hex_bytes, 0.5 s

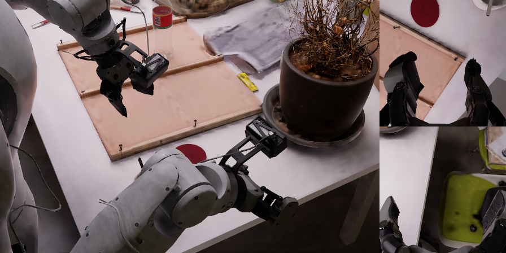R 147 655 543, 67 57 47, 58 -1 -82, 120. L -122 644 786, 35 93 -5, -60 18 -78, 61. Camera 842, 0 67 74, 100 0 0

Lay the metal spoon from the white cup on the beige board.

800800800800800800000A509E693268863E9C47F5
